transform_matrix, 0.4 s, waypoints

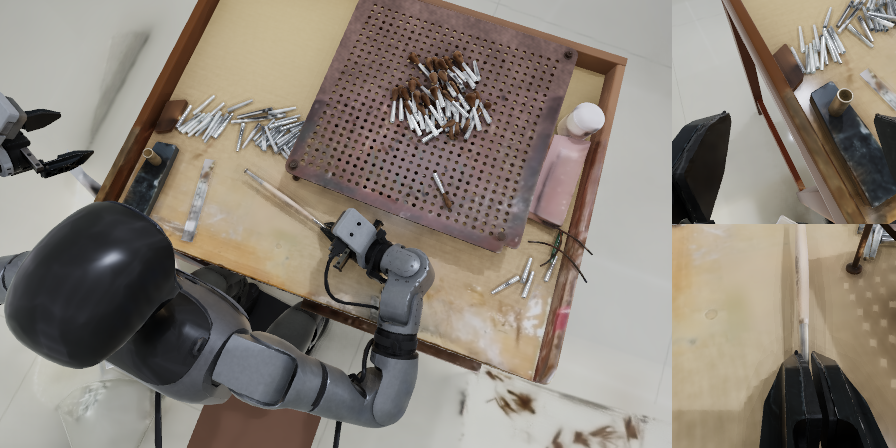R 227 -119 24, 11 86 -50, 99 -14 -3, 4. L 162 285 139, 77 -29 -57, -34 -94 1, 80. Camera 87 -193 749, 21 9 -97, 44 -90 1
right matrix: 0.091 0.990 0.107 0.227 0.489 -0.138 0.861 -0.119 0.868 -0.026 -0.497 0.024; gripper: 0.004
left matrix: 0.542 -0.342 0.768 0.162 -0.186 -0.940 -0.286 0.285 0.820 0.012 -0.573 0.139; gripper: 0.080

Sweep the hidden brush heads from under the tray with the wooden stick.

right matrix: 0.078 0.991 0.108 0.226 0.476 -0.132 0.870 -0.119 0.876 -0.016 -0.482 0.032; gripper: 0.000
left matrix: 0.541 -0.341 0.768 0.162 -0.187 -0.940 -0.286 0.285 0.820 0.012 -0.572 0.139
